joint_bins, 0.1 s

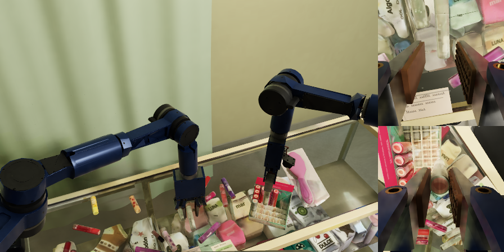R joints 10 63 -69 -72 -84 -13, 508 -191 181, -4 1 -100, -94 35 4, 16. L joints -2 95 -30 79 -76 124, 499 30 71, 5 -1 -100, 13 -99 2, 27. Camera -120 30 936, 76 0 -65, -1 -100 -2

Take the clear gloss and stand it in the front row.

128 128 128 128 128 128 31 128 128 128 127 128 126 95
